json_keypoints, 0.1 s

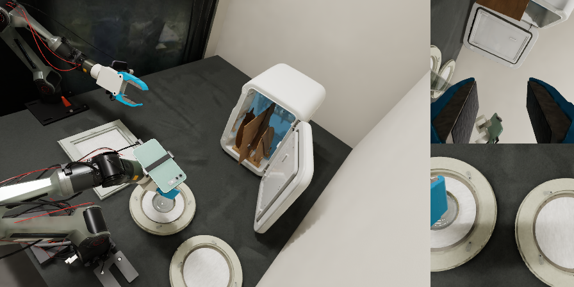R 233 -297 149, 59 17 -79, 27 -96 0, 90. L 269 46 233, 55 -84 -1, 36 22 91, 52. Camera -44 -707 863, 52 50 -69, 83 -50 27
{"right": {"points": [162.5, -317.0, 243.8, 218.6, -243.7, 149.3, 248.4, -350.1, 149.0]}, "left": {"points": [203.3, 146.4, 234.5, 281.7, 53.9, 265.7, 255.9, 37.8, 201.0]}}

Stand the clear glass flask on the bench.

{"right": {"points": [170.7, -317.6, 231.4, 228.8, -245.1, 137.7, 257.2, -350.9, 137.4]}, "left": {"points": [203.3, 146.4, 234.5, 281.4, 53.8, 265.2, 256.1, 38.0, 201.5]}}
